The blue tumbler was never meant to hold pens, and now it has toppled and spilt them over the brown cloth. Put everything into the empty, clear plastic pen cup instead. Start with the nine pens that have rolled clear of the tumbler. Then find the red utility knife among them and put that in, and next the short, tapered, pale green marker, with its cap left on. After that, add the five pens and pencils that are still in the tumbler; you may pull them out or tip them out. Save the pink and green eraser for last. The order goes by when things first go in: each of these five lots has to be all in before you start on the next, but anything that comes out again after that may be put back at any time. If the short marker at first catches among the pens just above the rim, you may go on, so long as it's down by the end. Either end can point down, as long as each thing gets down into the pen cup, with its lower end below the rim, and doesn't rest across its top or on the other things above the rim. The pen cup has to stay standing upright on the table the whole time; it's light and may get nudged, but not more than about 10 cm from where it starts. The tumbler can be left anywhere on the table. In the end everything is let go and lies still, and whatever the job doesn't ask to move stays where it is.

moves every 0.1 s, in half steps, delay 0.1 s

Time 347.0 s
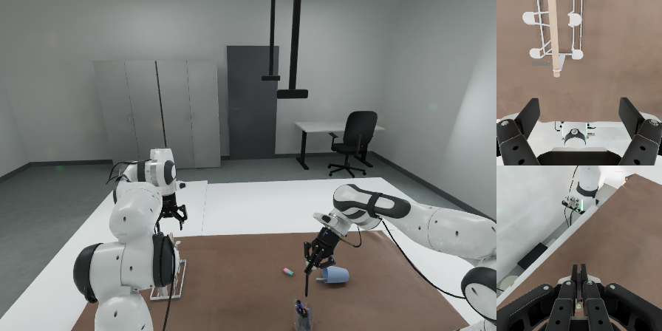C521 R550676431442568455434493575007e635606353 L417665477505599485599497511088e428609370

R490578503
R488578505
R485568507
R485566507
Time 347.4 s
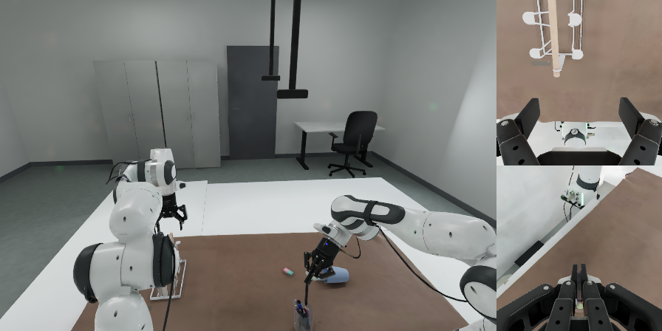C521 R550687431441568456435492575007e634606354 L417665477505599485599497511088e428609370

R485560507
R483554507
R483548507
R484540505
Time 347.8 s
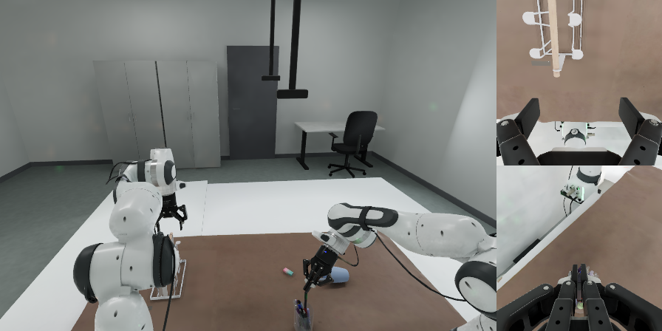C521 R550695431441568456435493575007e634606358 L417665477505599485599497511088e428609370

R486528505
R486524505
R486522505
R486524505
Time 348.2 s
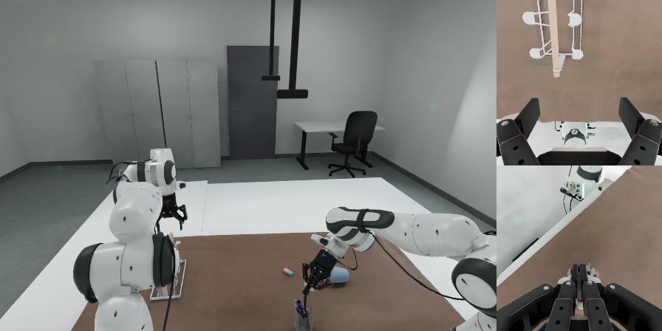C521 R550699431441568455435493575007e633606360 L417665477505599485599497511088e428609370

R486526505
R486526505
R486520505
R486516505496498502514
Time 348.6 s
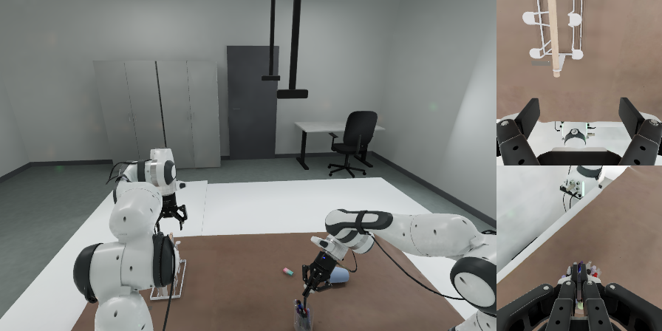C521 R550702431441568456435493575007e633606361 L417665477505599485599497511088e428609370

R486510505496498502513
R486508505498498502513
R486508505
R486508505
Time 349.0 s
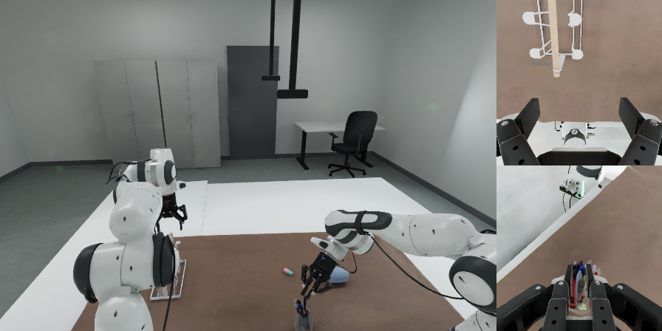C521 R550703431441567456435493576020e633606361 L417665477505599485599497511088e428609370

R488506503
R490504505
R493500508
R495494508
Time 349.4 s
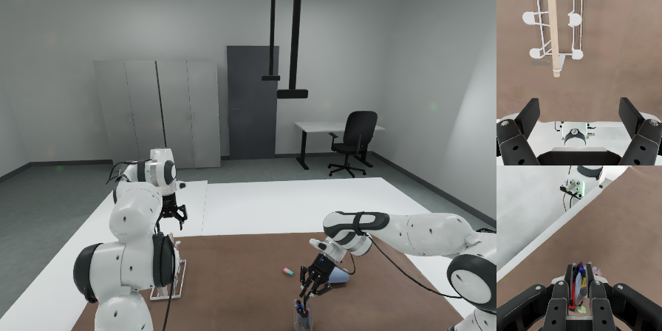C521 R548704431441567455434493575020e632606363 L417665477505599485599497511088e428609370

R498494506
R500494504
R502496500
hold
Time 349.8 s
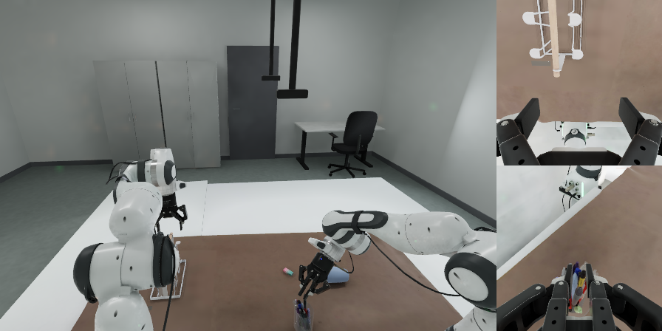C521 R547704432441567455434493575020e632606364 L417665477505599485599497511088e428609370

R504500498
R504500496
R504500496
R504500496
R504500496
R504500498
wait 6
R510478505
R517458511
R528442524501504482500
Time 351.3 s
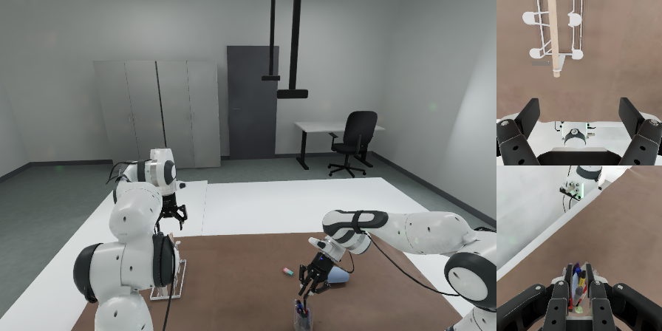C521 R548703432441566454434493575020e632606364 L417665477505599485599497511088e428609370

R536436533504508466500
R539444541507510452500
R535454545510512449500
R534474552512514447500
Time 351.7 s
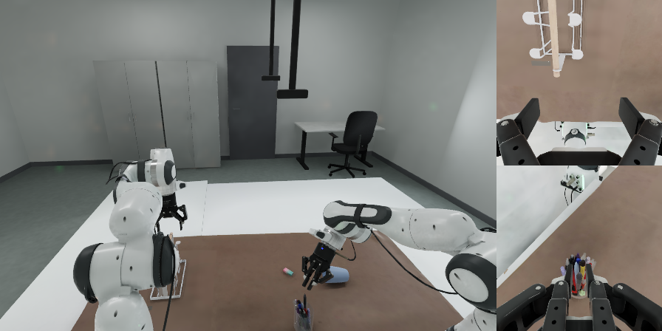C521 R553696437449574456436502577020e632606363 L417665477505599485599497511088e428609370

R536488561512514447500
R539502571512516447500
R538512583512516447500
R536524593512516449505
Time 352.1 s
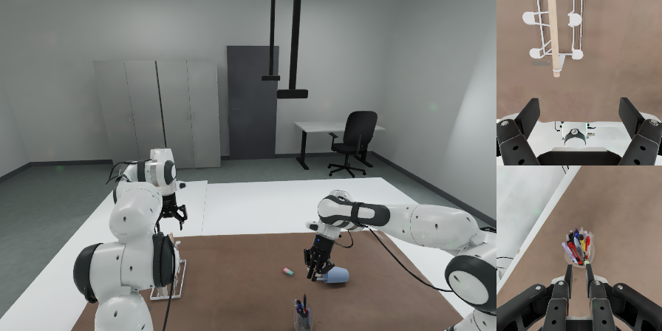C521 R559694444469588464445514582020e631606363 L417665477505599485599497511088e428609370

R531532600511516451505
R516528581510512467505
R512532581510512469500
R518536585512512467500
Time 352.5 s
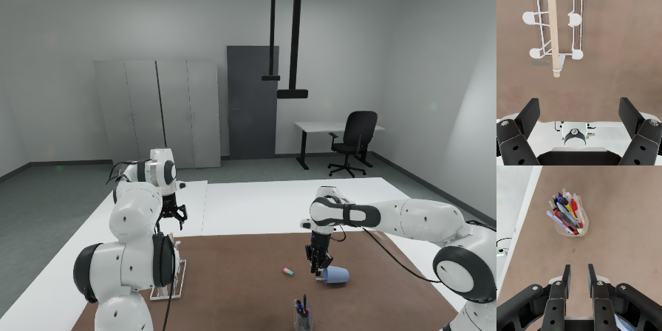C521 R566698455488595471456522587025e629606371 L417665477505599485599497511088e428609370

R515532575514510471500
R513538579514510471505
R514544583516512469505
R513542577516510471505
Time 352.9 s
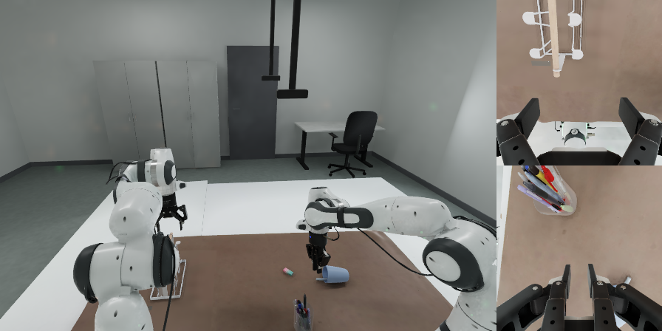C521 R571703464503597476465523591027e628608380 L417665477505599485599497511088e428609370

R511548579516510471500
R510552581518510469500
R507548575516510471500
R503556574518510469500
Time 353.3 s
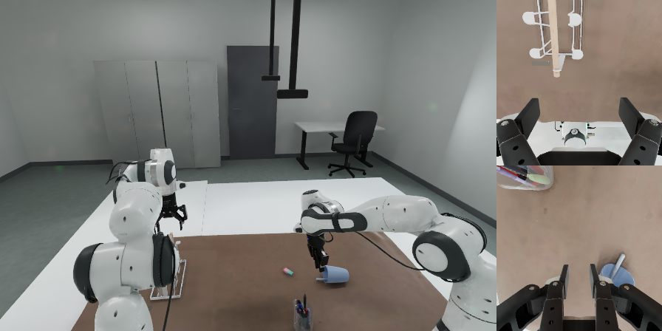C521 R577709473518597482475522594030e627610388 L417665477505599485599497511088e428609370

R503560576520510467500
R499554566518508473500
R500560564520510471500
R503566566522510467500
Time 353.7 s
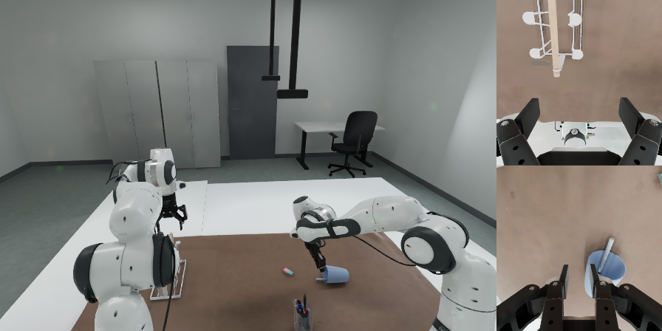C521 R581717482532594488485517597030e625614398 L417665477505599485599497511088e428609370

R500552556520508471500
R495558550520508469500
R493554546522508469500
R493548542522506471500
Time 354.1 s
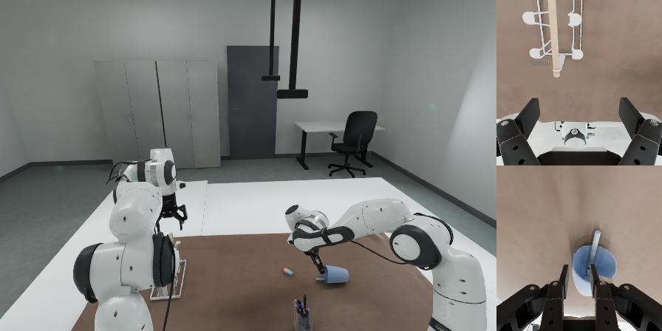C521 R584726488546589494493510599030e622619405 L417665477505599485599497511088e428609370

R488548531515504479500
R484542525511502487500
R484536523509500491500
R485530521509498493500
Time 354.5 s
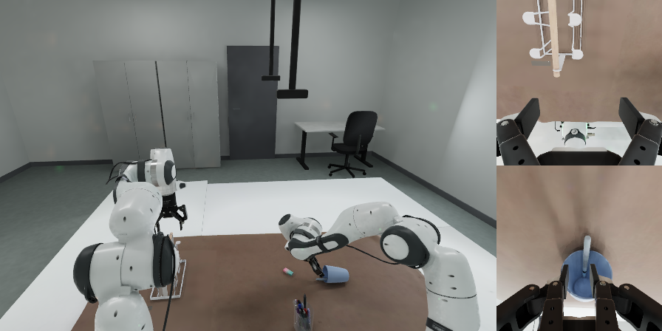C521 R585733491554584498498504600030e619624411 L417665477505599485599497511088e428609370

R483526519508496495500
R481524517506496494500
R479524517506496496500
R479524517508496497500
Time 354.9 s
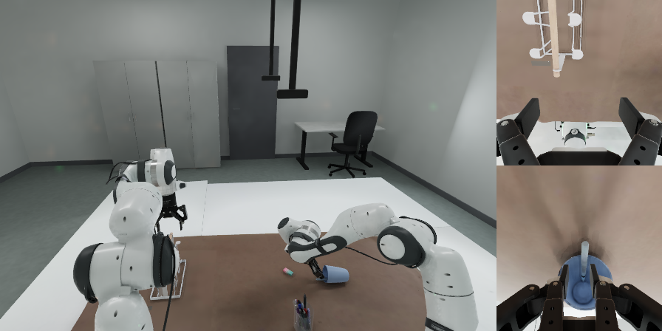C521 R586736492556583498499504600030e618625413 L417665477505599485599497511088e428609370

R479524519508496497500
R479518519508494497500
R477514518506494498500
R477510516506494498500
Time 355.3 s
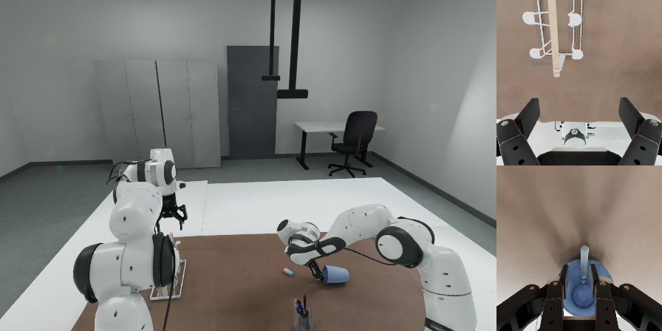C521 R586738492557582498500503600030e618626413 L417665477505599485599497511088e428609370

R477508516506494500500
R477508516506494500500
R477508516506494500500
R479508513506496498500
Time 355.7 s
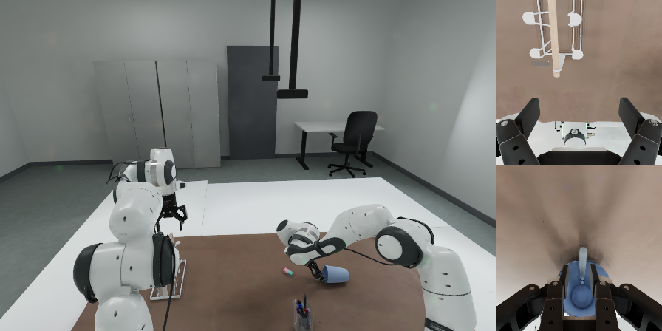C521 R586738493557582499499502600030e617627414 L417665477505599485599497511088e428609370

R485508509
R492506505
R500502504
R504498502
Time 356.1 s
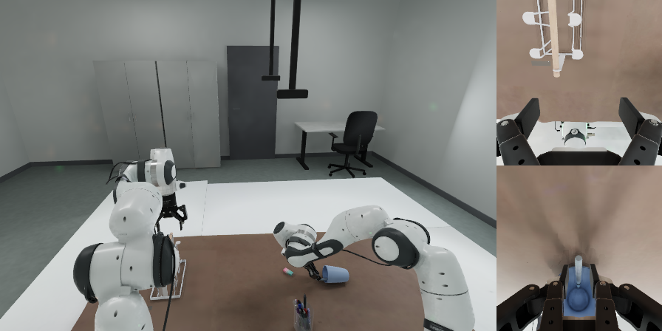C521 R583740494558582502497500600030e615628414 L417665477505599485599497511088e428609370

R504496500
hold
hold
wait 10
R502498498
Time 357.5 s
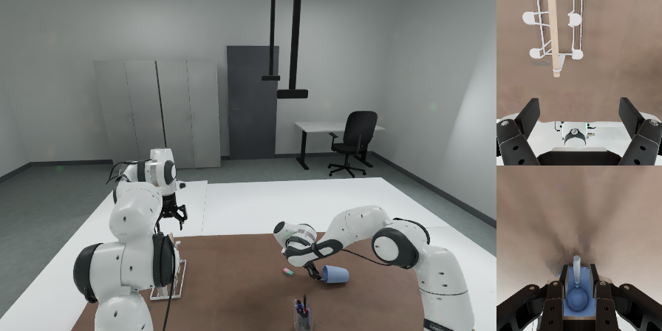C521 R583740494558582502497500600030e615628414 L417665477505599485599497511088e428609370

R502498498
hold
R506506496
R508512497
R510518497
R512520497
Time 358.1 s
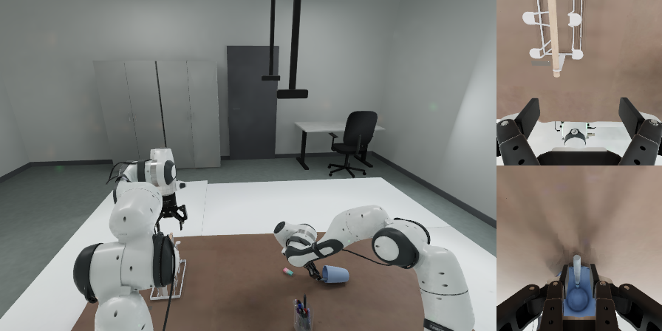C521 R584740494558582501498500600030e616628415 L417665477505599485599497511088e428609370

R508520499
R508520501
R508520501
R506516502
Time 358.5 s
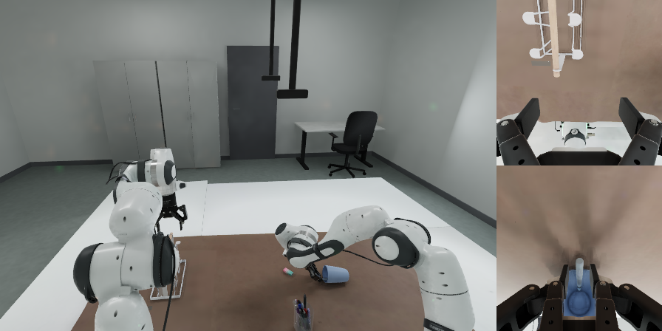C521 R585742493558582501498501600030e616628415 L417665477505599485599497511088e428609370

R506512502
R504510504
R504508504
R502508506
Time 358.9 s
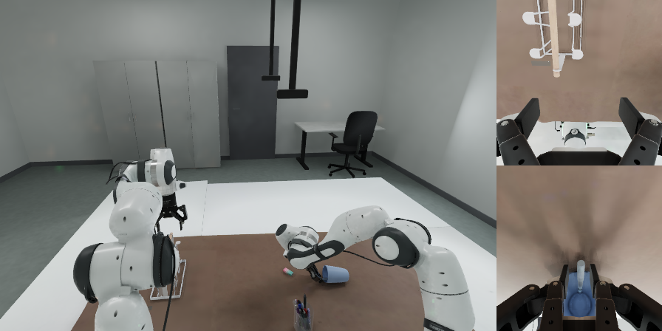C521 R585743493557582501497501600030e616628415 L417665477505599485599497511088e428609370

R502508506
R502506504
R502506502
R502504502
hold
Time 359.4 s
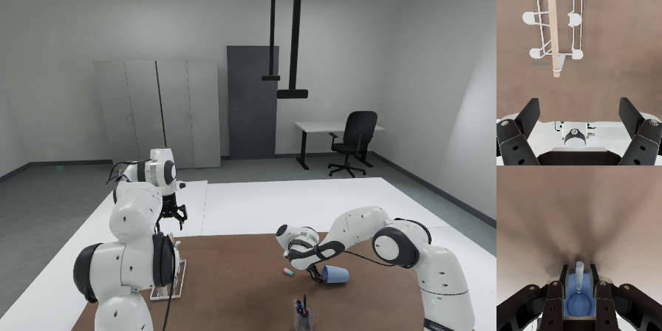C521 R586743493557582502497500600030e616628415 L417665477505599485599497511088e428609370

hold
hold
hold
R496500500498498500470
R496500500498498500470
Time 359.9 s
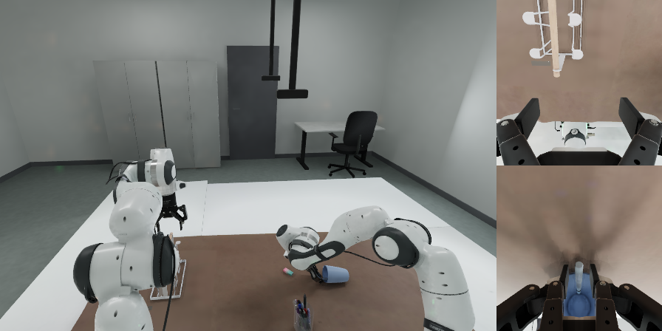C521 R586744494557582502497500600030e616628415 L417665477505599485599497511088e428609370

R496500500498498500471
R498500500498498500486
R498500500498500500491
R500500502498500500491
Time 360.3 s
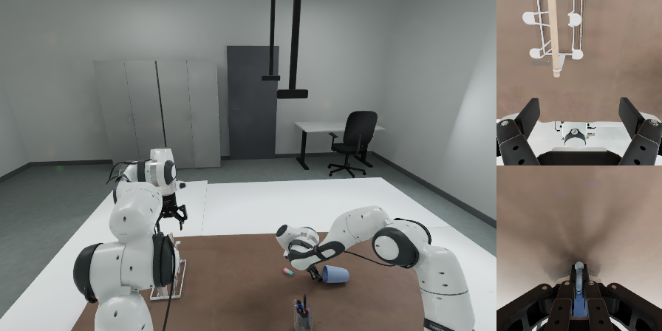C521 R586744493557582502497500600009e616628415 L417665477505599485599497511088e428609370

R500500502498500500491
hold
hold
hold
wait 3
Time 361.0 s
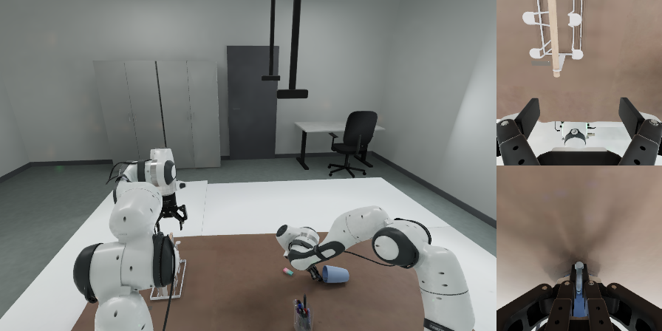C521 R586744494558582502497500600009e616628415 L417665477505599485599497511088e428609370

hold
hold
hold
R492494497
R486486497
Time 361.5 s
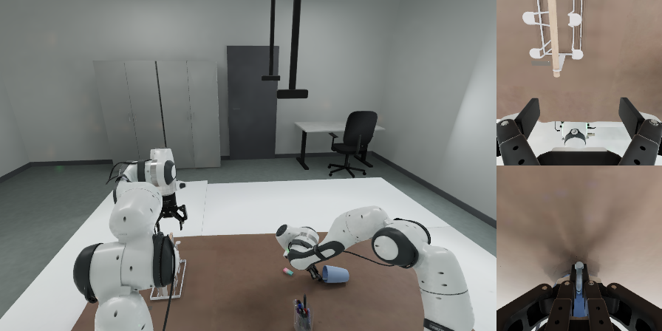C521 R586743494558582502497500600009e616628415 L417665477505599485599497511088e428609370

R464484496
R442486494
R418492492
R402496491
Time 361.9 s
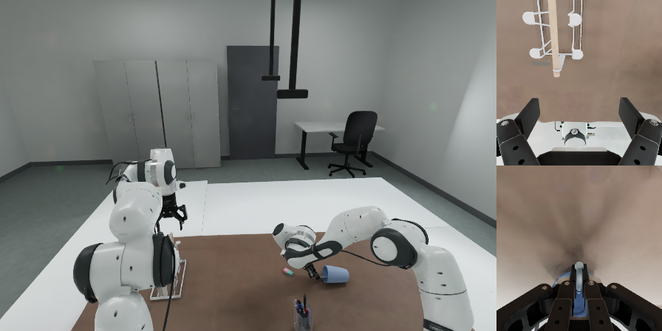C521 R581741494558581503496500600009e614629415 L417665477505599485599497511088e428609370

R394500491
R418504492500506504491
R422492495500506504491
R422478495500508504491
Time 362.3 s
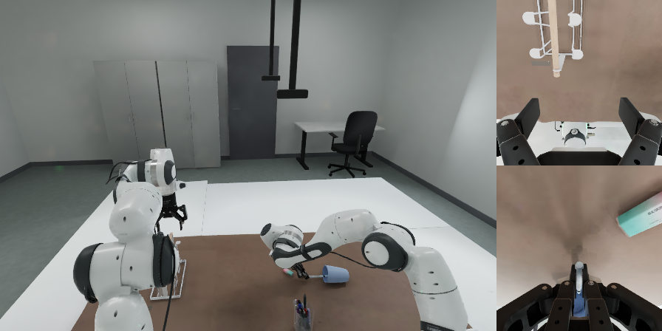C521 R568740493559581504493500600009e608634417 L417665477505599485599497511088e428609370

R420466492500508504491
R429432485493504516491
R443406478484500525491
R466384472475494536491
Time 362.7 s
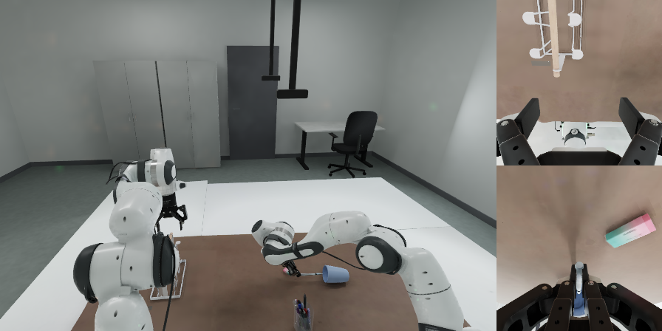C521 R557734492557582502494501600009e604636417 L417665477505599485599497511088e428609370

R484366467473490542491
R499356456473488546491
R508352444473486548491
R515356427475484546491
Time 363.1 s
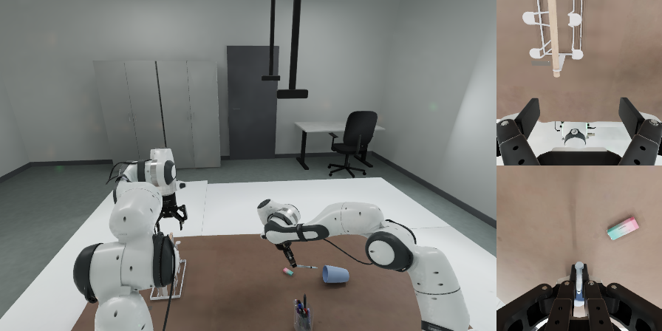C521 R552717490539592492487514598009e610630414 L417665477505599485599497511088e428609370

R520364413477484545491
R523372399479484545491
R526380392481484545491
R530390384483484543491
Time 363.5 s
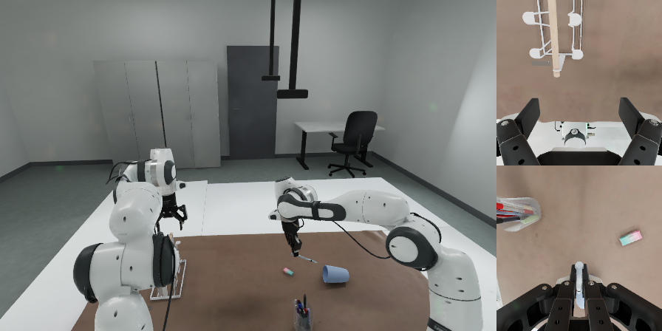C521 R551695480515597481473522594009e619619404 L417665477505599485599497511088e428609370

R534398380485484543491
R535412374487486543491
R535424374487486543491
R534444378489488541491
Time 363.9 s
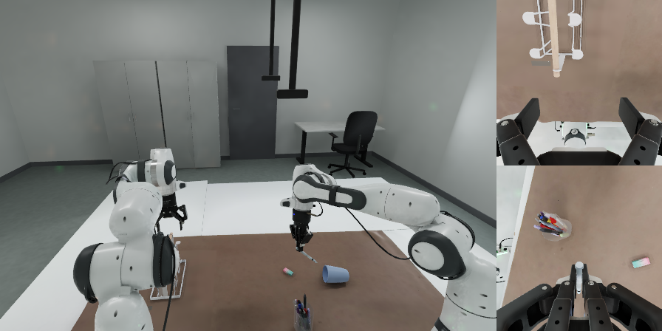C521 R551677465493596471457523587009e626611389 L417665477505599485599497511088e428609370

R536460386491490541491
R532480410494496532491
R530490410494496534491
R526496408493496538491
